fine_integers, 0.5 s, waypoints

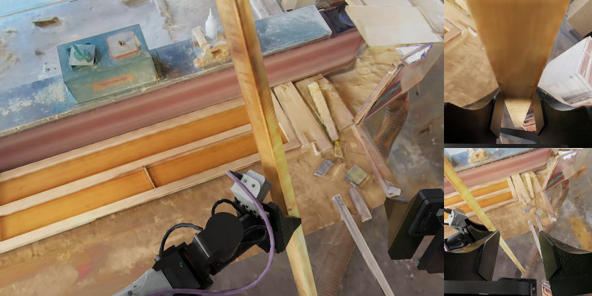R 190 -249 469, 92 3 -38, 3 -100 -2, 61. L 253 -132 216, 60 -77 -21, -62 -61 49, 40. Camera 51 -14 882, 47 1 -88, 0 -100 -1
19008,-24885,46854,-25853,-182,-17311,6057,25346,-13192,21616,19224,-3777,11839,4022

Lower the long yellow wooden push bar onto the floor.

19021,-24883,46854,-25848,-178,-17312,5998,24098,-18936,20531,16419,-6947,12623,0
